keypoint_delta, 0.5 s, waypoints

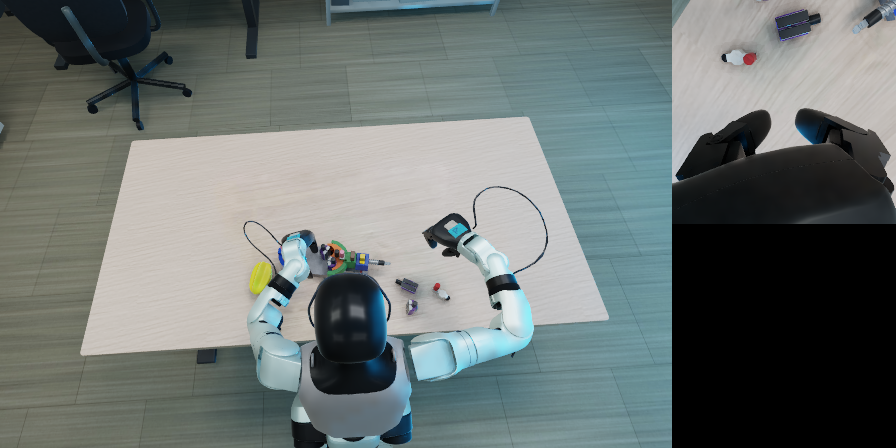R 254 931 424, -1 100 0, -75 0 66, 21, tips -11 68 125, -10 96 123, -47 42 56. L -86 1026 428, 37 86 -36, 9 36 93, 84, tips 17 30 126, 19 129 131, 46 40 54. Camera 1105, -2 88 47, 100 2 0

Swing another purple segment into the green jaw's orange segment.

R500500500503500497496500503t500501500i500500500m500500500 L498515500503501505502496493t500500500i500500500
